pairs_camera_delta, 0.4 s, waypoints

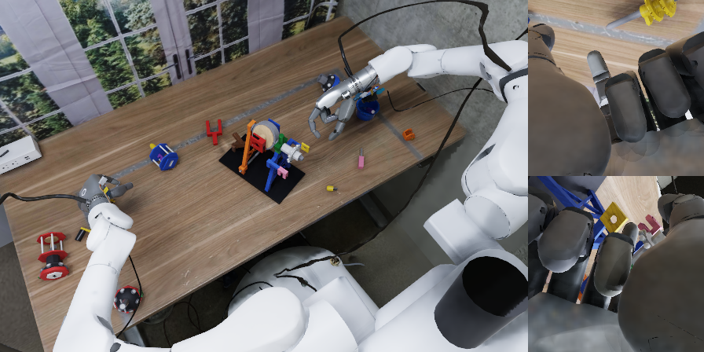R 172 -113 1086, -12 97 23, 87 21 -45, 26, tips -58 -136 235, -56 -170 235, -24 -130 145, -1 -129 144, 15 -131 138. L -411 26 1116, 30 4 95, -95 -13 30, 36, tips -57 146 222, -57 191 222, -26 152 124, -7 162 127, 13 158 114. Camera 1093, 0 -50 -87

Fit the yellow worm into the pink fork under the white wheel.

R: position x=+0 y=+0 z=+0 grip=+3 thumb thumb_x=+0 thumb_y=-1 thumb_z=+0 ring ring_x=+0 ring_y=+0 ring_z=+0 little little_x=+0 little_y=+0 little_z=+0 | L: position x=-54 y=+91 z=+15 rotation rx=-3.6 ry=-13.5 rz=+0.2 grip=+3 thumb thumb_x=+0 thumb_y=+0 thumb_z=+0
